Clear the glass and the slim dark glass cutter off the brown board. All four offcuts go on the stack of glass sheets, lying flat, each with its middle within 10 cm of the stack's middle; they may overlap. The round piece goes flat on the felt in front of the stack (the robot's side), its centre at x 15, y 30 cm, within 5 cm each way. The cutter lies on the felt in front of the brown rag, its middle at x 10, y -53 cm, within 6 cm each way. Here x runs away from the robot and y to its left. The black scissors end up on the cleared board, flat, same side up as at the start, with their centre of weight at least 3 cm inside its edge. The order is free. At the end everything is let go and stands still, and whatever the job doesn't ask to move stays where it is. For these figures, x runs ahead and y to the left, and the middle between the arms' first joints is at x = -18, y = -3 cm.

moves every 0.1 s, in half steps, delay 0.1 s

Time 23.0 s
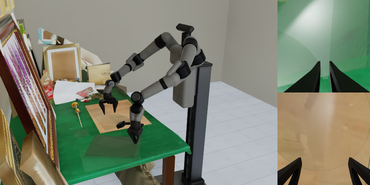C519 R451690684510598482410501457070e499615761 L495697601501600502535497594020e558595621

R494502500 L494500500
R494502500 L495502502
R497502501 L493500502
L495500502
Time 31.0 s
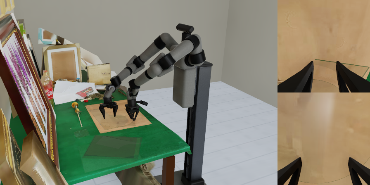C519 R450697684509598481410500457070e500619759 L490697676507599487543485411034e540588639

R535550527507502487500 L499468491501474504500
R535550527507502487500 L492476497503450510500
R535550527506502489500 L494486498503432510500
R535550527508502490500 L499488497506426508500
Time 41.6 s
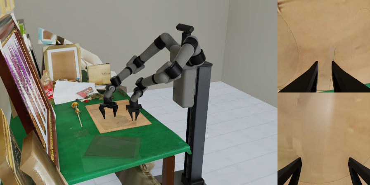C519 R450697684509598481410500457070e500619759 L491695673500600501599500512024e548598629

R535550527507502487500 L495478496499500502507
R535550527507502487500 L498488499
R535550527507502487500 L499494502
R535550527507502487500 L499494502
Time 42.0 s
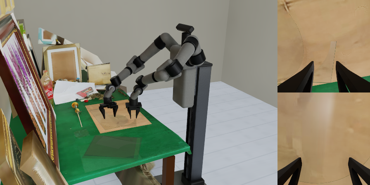C519 R450697684509598481410500457070e500619759 L491692672499600500599501511033e548595629

R535550527507502487500 L499494502
R535550527508502488500 L499494502
R535550527508502488500 L499494502
R535550527507502487500 L498496499
R535550525507502487500
R535550527507502487500
R535550527507502487500
R535550527507502487500
R535550527507502487500 L504510499500506500500
R535550527507502487500 L511520498500510500500
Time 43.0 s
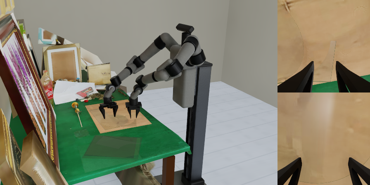C519 R450697684509598481410500457070e500619759 L491692672499600500599501511033e548595629

R535550527508502488500 L510518497498508499500
R535550527508502488500 L508520494
R535550525507502487500 L502520494499504502500
R535550527507502487500 L504520495
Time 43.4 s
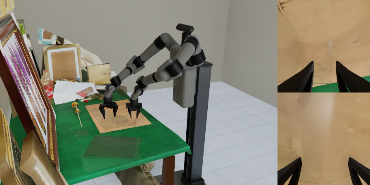C519 R450697684509598481410500457070e500619759 L492694672499600500600501507033e548595629

R535550527507502487500 L505518498
R535550525507502487500 L500518494
R535550527507502487500 L504518495
R535550527507502487500 L510516497
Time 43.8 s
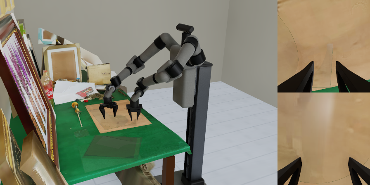C519 R450697684509598481410500457070e500619759 L492696672499600500600501507033e549596629

R535550527507502487500 L511514500498500499500
R535550527508502488500 L506510500499500497495
R535550527507502487500 L506510500501502498495
R535550527507502487500 L506508500500502500489
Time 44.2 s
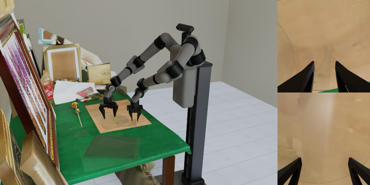C519 R450697684509598481410500457070e500619759 L493697672499600500600501507030e549597629

R535550525507502487500 L507510498498500499493
R535550527507502487500 L507510498499500497488
R535550527507502487500 L506510500499500497492
R535550527507502487500 L507508498498500499483
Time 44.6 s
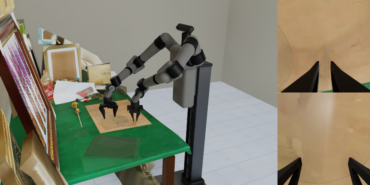C519 R450697684509598481410500457070e500619759 L493697672500600500600500506015e549597629

R535550527508502488500 L506508500500502500488
R535550527508502488500 L504508499
R535550527507502487500 L504508499
R535550525507502487500 L504506499
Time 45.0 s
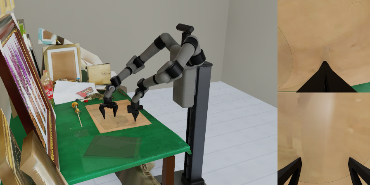C519 R450697684509598481410500457070e500619759 L494697672500600500600500506000e549597629

R535550527507502487500 L504506499
R535550527507502487500 L504506499
R535550527507502487500 L504506499
R535550527507502487500 L505506498
R535550527507502487500 L505506498
R535550527508502488500 L504506499
R535550527508502488500 L504506499
R535550527507502487500 L504506499
R535550527507502487500 L504506499
R535550527507502487500 L502488501500500500522
R535550527507502487500 L498468499500500500522
R535550527507502487500 L494460500499500502530
R535550527507502487500 L489462496499500504515
R535550527508502488500 L492478497499500502508
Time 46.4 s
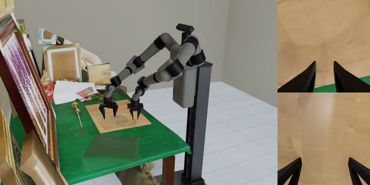C519 R450697684509598481410500457070e500619759 L494693672499600500600501505033e549594628

R535550527508502488500 L496488499
R535550527507502487500 L497494501
R535550525507502487500 L497494501
R535550525507502487500 L497494501
R535550527507502487500 L497494501
R535550525507502487500 L497494501
R535550527507502487500 L496496501
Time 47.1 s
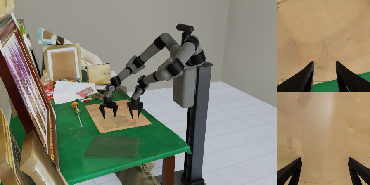C519 R450697684509598481410500457070e500619759 L494692672499600499600501505033e549593628

R535550527507502487500
R535550527507502487500
R535550527507502487500
R535550527507502487500 L498510499
R535550527508502488500 L496522501
R535550527508502488500 L496520499
R535550527507502487500 L497520501
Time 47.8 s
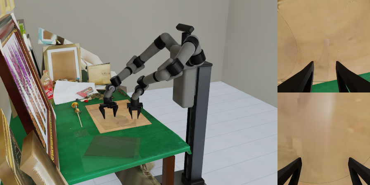C519 R450697684509598481410500457070e500619759 L493694671500600499600500507033e549594628

R535550527507502487500 L495518502501502503500
R535550527507502487500 L495518502
R535550527507502487500 L496514501
R535550527507502487500 L494512500
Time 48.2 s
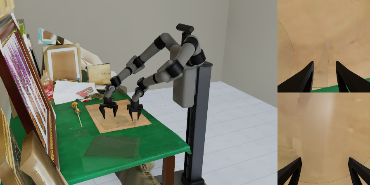C519 R450697684509598481410500457070e500619759 L493696671500600500600500506033e549596628

R535550527508502488500 L499512502
R535550527508502488500 L503512503
R535550527507502487500 L506512502500502500500
R535550527507502487500 L504510501500502500494
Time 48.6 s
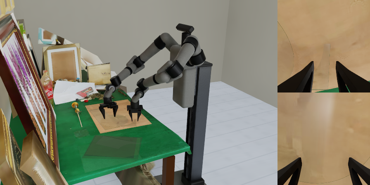C519 R450697684509598481410500457070e500619759 L493697671500600500600500507033e549597629

R535550527507502487500 L504508501500502500494
R535550527507502487500 L504508501498502499489
R535550527507502487500 L504508499498502499493
R535550527507502487500 L504508499500500500489
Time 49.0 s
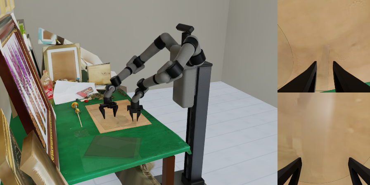C519 R450697684509598481410500457070e500619759 L493697672500600500600500506022e549597629

R535550527508502488500 L504508499500500500493
R535550527508502488500 L504508499500500500483
R535550527507502487500 L504508499498500499487
R535550525507502487500 L506508500
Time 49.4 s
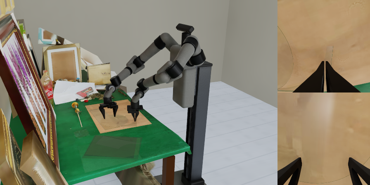C519 R450697684509598481410500457070e500619759 L493697672500600501600500506001e549597629

R535550527507502487500 L506508502
R535550527507502487500 L506508500
R535550527507502487500 L506508500
R535550527507502487500 L506506500
R535550527507502487500 L506506500
R535550527508502488500 L506506500
R535550527508502488500 L506508500
R535550527507502487500 L506506500
R535550527507502487500 L506506500
R535550527507502487500 L506506500
R535550527507502487500 L506506500
R535550527507502487500 L502488501500500500522
R535550527507502487500 L498468499500500500522
R535550527507502487500 L494462498499500502530
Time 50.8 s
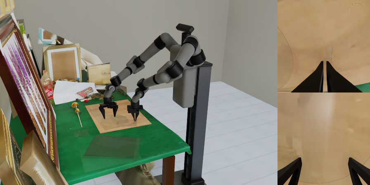C519 R450697684509598481410500457070e500619759 L494697672500600501600500506012e549597629

R535550527507502487500 L489462496499500504515
R535550527508502488500 L494478498499500502508
R535550527508502488500 L496486499
R535550527507502487500 L496492499
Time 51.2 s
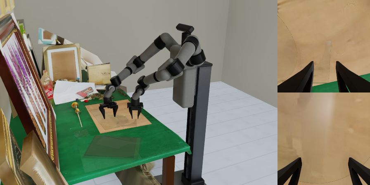C519 R450697684509598481410500457070e500619759 L493693672499600500600501505034e550594628

R535550527507502487500 L497492501
R535550527507502487500 L497492501
R535550527507502487500 L497492501
R535550527507502487500 L496494501
R535550527507502487500 L496496499
R535550527508502488500
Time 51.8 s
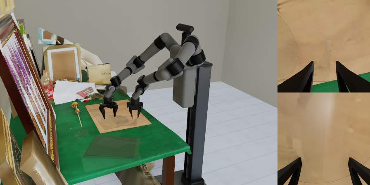C519 R450697684509598481410500457070e500619759 L493692672499600500600501505034e550593628

R535550527508502488500
R535550525507502487500
R535550527507502487500
R535550527507502487500 L502512501500502500500
R535550527507502487500 L503524499501504498500
R535550527507502487500 L503530497
R535550527507502487500 L503532497498504499500
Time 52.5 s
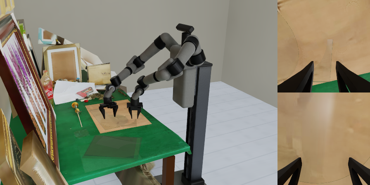C519 R450697684509598481410500457070e500619759 L493694671499600500600501505034e549594628

R535550527507502487500 L504526501
R535550527507502487500 L503520503
R535550527508502488500 L504516501
R535550527508502488500 L508516501
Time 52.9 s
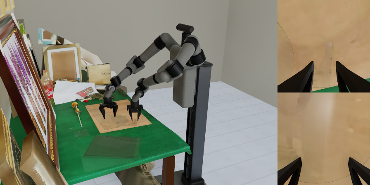C519 R450697684509598481410500457070e500619759 L493696671500600500600500504034e549596628

R535550525507502487500 L513516500501500498500
R535550527507502487500 L513516500
R535550527507502487500 L508512501
R535550527507502487500 L505510498
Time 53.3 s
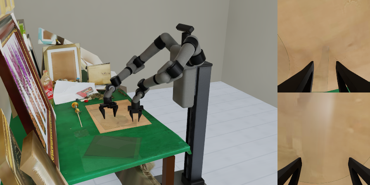C519 R450697684509598481410500457070e500619759 L495698672500600500600499504034e549597628

R535550527507502487500 L505508498
R535550527507502487500 L505508498
R535550527508502488500 L505508498
R535550527508502488500 L505508498
R535550527507502487500 L505508498
R535550527507502487500 L504508499
R535550525507502487500 L505508498500500500496
R535550527507502487500 L505508498
R535550527507502487500 L507510498499500497493
R535550527507502487500 L509508499499500497495
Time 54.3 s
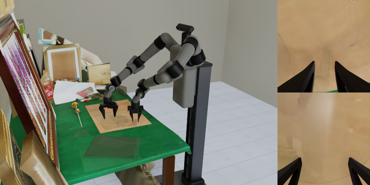C519 R450697684509598481410500457070e500619759 L494698672499600500600501504029e549597628

R535550527507502487500 L509508499499500497493
R535550527507502487500 L509508499501500496495
R535550527508502488500 L510508501501500496493
R535550527508502488500 L511508500
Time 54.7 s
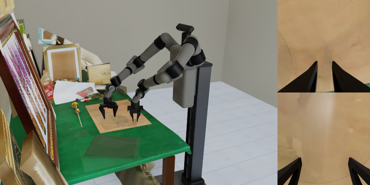C519 R450697684509598481410500457070e500619759 L494698672499600500600501503021e549597628

R535550527507502487500 L511510500499500496494
R535550527507502487500 L511510500
R535550527507502487500 L513510498499500496494
R535550527507502487500 L513510498499500496495
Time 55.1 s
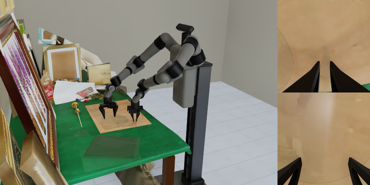C519 R450697684509598481410500457070e500619759 L493698672498600500600502503015e549597629

R535550527507502487500 L513510498
R535550527507502487500 L513510498
R535550527507502487500 L513510498499500496506
R535550527507502487500 L513510498499500496490
R535550527508502488500 L513510498
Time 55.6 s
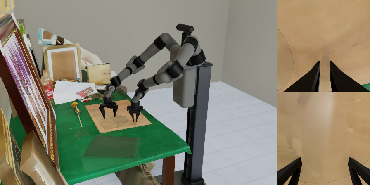C519 R450697684509598481410500457070e500619759 L493698672498600500600502503014e549597629

R535550527508502488500 L513510500
R535550527507502487500 L513508498
R535550527507502487500 L513508498
R535550527507502487500 L513510500
R535550527507502487500 L513510500
R535550527507502487500 L513510498
R535550527507502487500 L513510498
R535550527508502488500 L513510498
R535550527508502488500 L513510498
R535550525507502487500 L513508498
R535550527507502487500 L515510499
R535550527507502487500 L506496500
R535550527507502487500 L500484500500500500490
R535550527507502487500 L499464491
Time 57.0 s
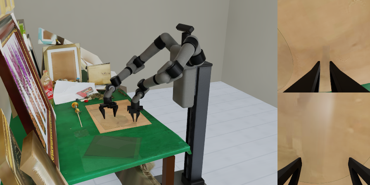C519 R450697684509598481410500457070e500619759 L494698671499600500600501503014e549596628

R535550527507502487500 L495446483
R528540523506500489500 L479442435
R520532520505500491500 L472450394
R511512510502502494500 L467466356497500503490
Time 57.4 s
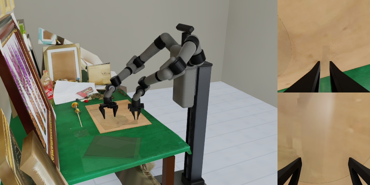C519 R450697684510598481410501457070e500619760 L495691662502600502600498502014e554590625

R499492502501500498500 L461476343496500505490
R498478506500498500500 L464484351
R499466510500496500500 L465488354499500504490
R488466528501468509500 L468490357
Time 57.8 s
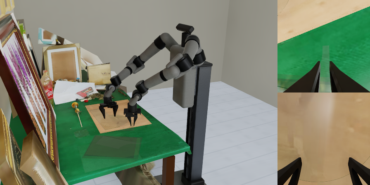C519 R451696685510598481410500456070e500618761 L489689636500600501600500501014e560586621

R477468541501442520500 L472492358497502501490
R463476567503430527500 L474502372
R453480585503426527500 L475514387
R446482587501426528500 L480530442
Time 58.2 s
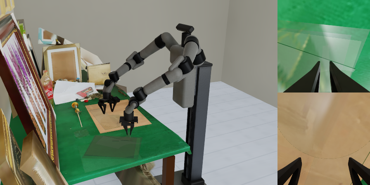C519 R447691693504599483437489423070e500612768 L485689606500600499600500501014e560590620

R446484580500428530500 L485538484
R448480573500426530500 L484528509504506501490
R452480570500424530500 L482514508
R451484572498424529500 L485500501501500504517e501510498
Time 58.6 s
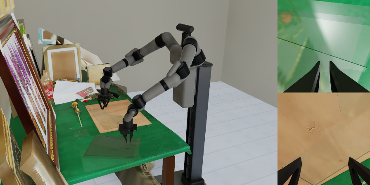C519 R437689709492598482491482402070e499608772 L485696601502600500600498500014e556597622

R452488570499426527500 L486498503499500504517e504506495
R469500546500442519500 L492498506499502502514
R488512521500454513500 L494496504
R504524501498474506500e502526494 L494496504
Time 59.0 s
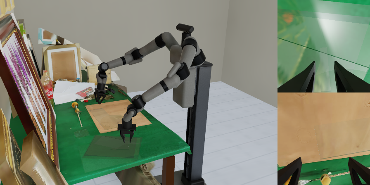C519 R427686722482596476540485409070e498608771 L483696601500600500600500499029e556598622

R502528501499492502500e502524494 L494496504
R501518496 L494498504
R500504494 L495498502
R495496496 L497498501
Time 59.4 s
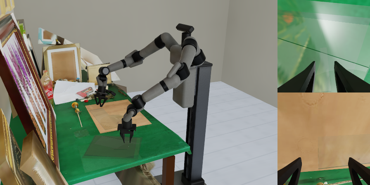C519 R428691723484596475547486413070e499612770 L483696601500600500600500499029e556598621

R494494498
R496494499
R497496497
hold
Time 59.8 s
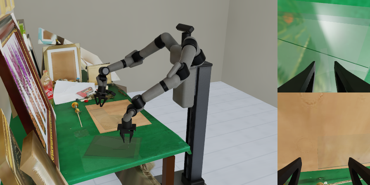C519 R428691723484596475547485413070e499612770 L483696602500600500600500498029e557597621

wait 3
L498484499
L498470499
L489448519501514504510
L483436536500528506510
L467454580500552511514
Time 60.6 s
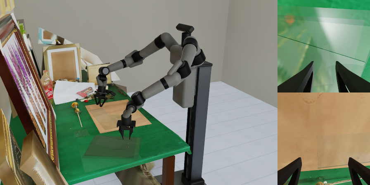C519 R428691722484595475547485413070e499612770 L481690604498600500600502493035e558594621

L457476608499572515509
L452494629501582515514
L449500637501582515510
L448500634501578515514
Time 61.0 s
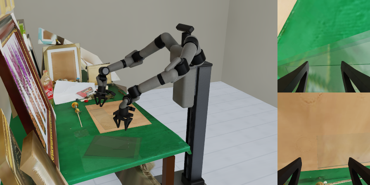C519 R428691722484595475547485413070e499612770 L474686624490599502584509446052e555592623

L448498634501574515510
L460508605502560511510
L469514568503546510506
L489526526501522503500
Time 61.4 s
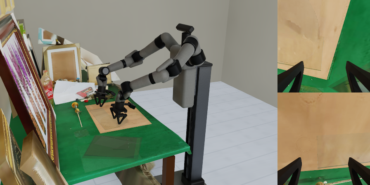C519 R428691722484595475547485413070e499612770 L465686648483598508547516413066e546595629

L500534511
L500520506
L499506504
Le504508495
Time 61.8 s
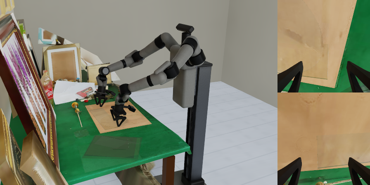C519 R428691722484595475547485413070e499612770 L464691650483598509542515411067e544599631

hold
L503502499
L507506498
L504504499
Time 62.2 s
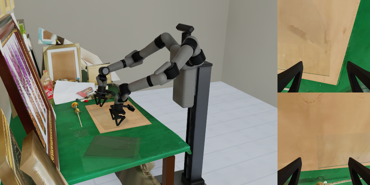C519 R428691722484595475547485413070e499612770 L463690651482598510542517411067e544599631

hold
hold
hold
hold
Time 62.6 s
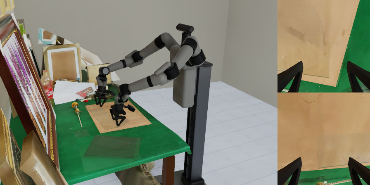C519 R428691722484595475547485413070e499612770 L464690651483598510542517411067e544600631

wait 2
R497512501500500500476 L500512500499500502480
R497524503500500500476 L499524502500502500480
R498524499498500499466 L498528506502500501468
R501522496498498499481 L494524506502500501481
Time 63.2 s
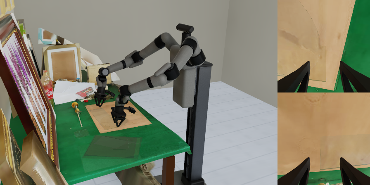C519 R427693723483595475547486413040e499612768 L465694650483598509542515410041e544601631

R503520497500498500490 L493514508503500503490
R503516499 L492510506
R508516503e499492491 L501512504502500501500
R513520507501500496500e498492493 L505514504501500498500
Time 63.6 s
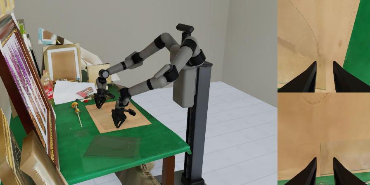C519 R426697723482595475547486413024e498613767 L465697650483598509541515410025e543603632

R513514505 L503510503
R509510503 L503508503
R509508505 L501508503
R509510503 L501506503
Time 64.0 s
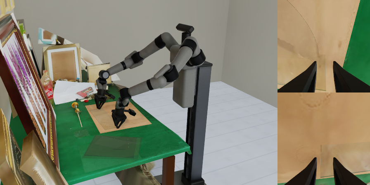C519 R427697723482595475547486413024e498612766 L465697650484598509541515410025e543603632

R509508503 L501506503
R509508503 L501508503
R507508505 L501506503
R508506503 L501508503
R506506500 L498504506
R508506496 L497502509
R509506493 L495502513
R510506489 L492502516
R510506489 L491502520
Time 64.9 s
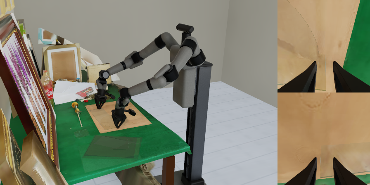C519 R427697723482595476547487413024e498612766 L465697650484598508541514410025e543603632

R512506485 L490504522
R512506483 L489504526
R514506479 L488504528
R513504475494498498500 L489504530508500503500
